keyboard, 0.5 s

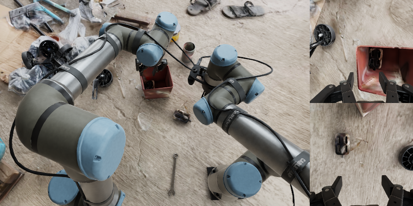R 215 842 396, 0 100 0, 43 0 90, 80. L -41 829 519, -25 97 -4, 96 25 15, 56. Camera 999, -1 91 41, 100 1 0

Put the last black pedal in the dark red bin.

R> a73 f32 s32 x1 L> a142 r16 s6 i3 e7 l7
